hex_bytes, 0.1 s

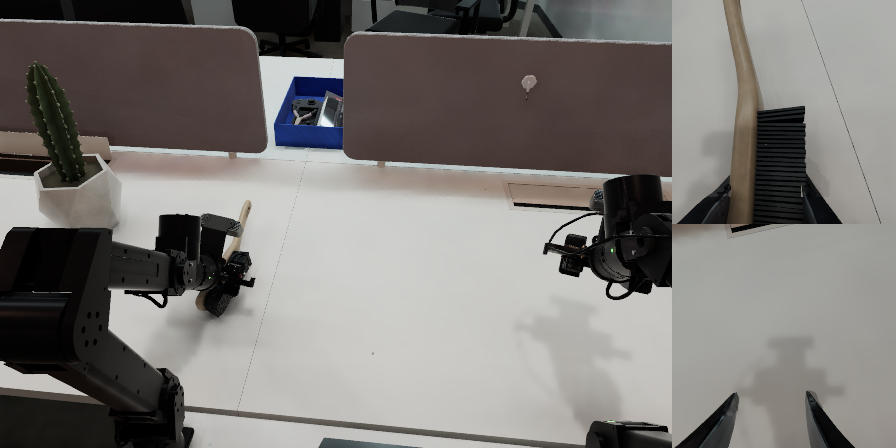R 398 530 509, 22 78 59, 94 0 -35, 49. L -207 657 618, 20 71 67, 95 3 -31, 42. Camera 698, 0 65 76, 100 0 0

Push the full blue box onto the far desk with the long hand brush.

8008008008008008006D97F68047FA800800800FFF
